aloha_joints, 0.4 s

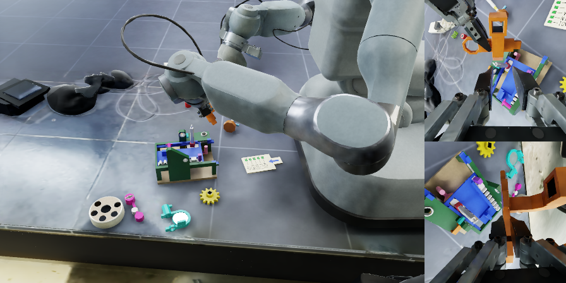R joints -69 62 4 119 -75 25 -56, 378 -27 245, 44 48 -76, 30 72 63, 8. L joints 25 -40 25 -100 9 -26 64, 383 51 295, -8 -65 -76, -51 68 -53, 24. Camera 368 863 873, -1 -76 -65, -100 2 0
[0.430, -0.704, 0.431, -1.747, 0.165, -0.458, 1.109, 0.24, -1.212, 1.089, 0.062, 2.082, -1.318, 0.429, -0.971, 0.08]

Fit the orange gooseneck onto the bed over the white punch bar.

[0.430, -0.703, 0.432, -1.747, 0.164, -0.458, 1.109, 0.24, -1.200, 1.108, 0.044, 2.050, -1.339, 0.425, -0.956, 0.00]
